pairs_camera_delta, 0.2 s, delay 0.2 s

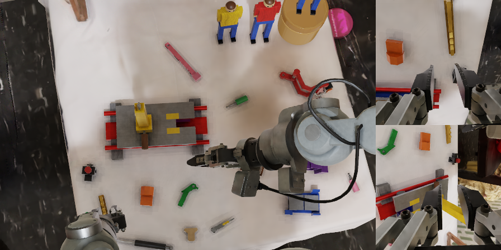R 15 73 1182, -71 15 69, -70 -8 -71, 21. L -169 175 1265, -4 -15 99, -98 18 -2, 24. Camera 1359, 0 -24 -97

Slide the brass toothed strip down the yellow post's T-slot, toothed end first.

R: position x=+0 y=+0 z=+0 rotation rx=+0.0 ry=+0.1 rz=-0.1 grip=+1 | L: position x=-10 y=+37 z=+0 rotation rx=-5.7 ry=+1.2 rz=-2.4 grip=-1
